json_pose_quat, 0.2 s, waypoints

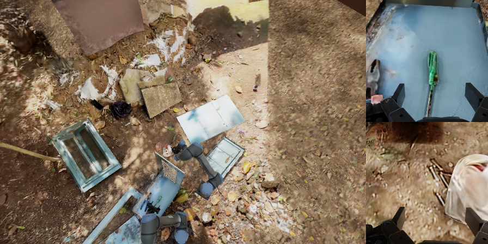R 560 -457 59, 16 44 -89, 94 -35 0, 87. L 403 168 174, 8 -65 -75, -100 -8 -4, 87. Camera 129 15 2518, 22 -35 -91, -85 -53 0
{"right": {"position": [0.560, -0.457, 0.059], "rotation": [0.137, -0.797, -0.554, -0.197], "gripper": 0.087}, "left": {"position": [0.403, 0.168, 0.174], "rotation": [0.225, 0.682, -0.641, 0.270], "gripper": 0.087}}

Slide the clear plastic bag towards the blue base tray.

{"right": {"position": [0.553, -0.444, 0.060], "rotation": [0.131, -0.801, -0.552, -0.191], "gripper": 0.088}, "left": {"rotation": [0.225, 0.683, -0.641, 0.269], "gripper": 0.088}}
